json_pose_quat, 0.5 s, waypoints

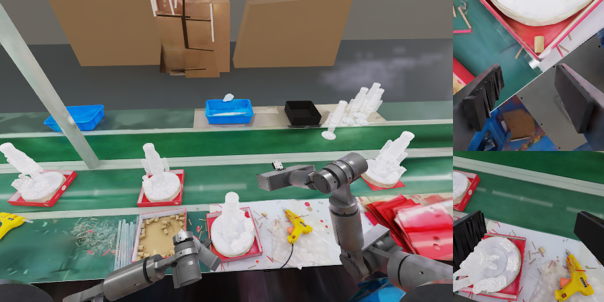R 548 -162 393, 67 23 -71, 31 -95 -2, 78. L 350 85 123, 18 -13 -97, -57 -82 0, 45. Base. Camera 61 1 975, 73 0 -68, 0 -100 0
{"right": {"position": [0.548, -0.162, 0.393], "rotation": [0.067, -0.913, -0.142, -0.377], "gripper": 0.078}, "left": {"position": [0.350, 0.085, 0.123], "rotation": [0.033, 0.948, -0.299, 0.107], "gripper": 0.045}, "base": [0.000, 0.000, 0.000]}

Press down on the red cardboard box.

{"left": {"position": [0.341, 0.097, 0.125], "rotation": [0.041, 0.945, -0.299, 0.128]}, "base": [0.000, 0.000, 0.001]}
